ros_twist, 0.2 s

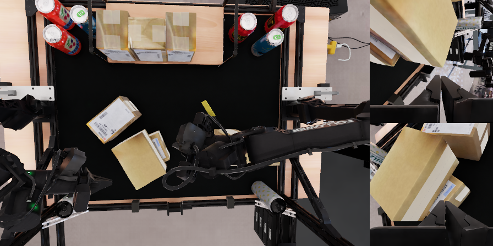R -101 -5 195, -8 72 -69, 83 -34 -45, 0. L -199 184 202, -20 -84 -51, -23 -47 85, 0. Camera 6 6 751, -8 -7 -99, 0 -100 7

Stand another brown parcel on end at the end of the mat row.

right_twist: {linear: {x: 0.001, y: 0.040, z: 0.000}, angular: {x: 0.12, y: 0.04, z: -0.18}}
right_gripper: {position: 0.000}
left_twist: {linear: {x: -0.007, y: 0.048, z: -0.012}, angular: {x: 0.01, y: 0.31, z: 0.07}}
left_gripper: {position: 0.000}
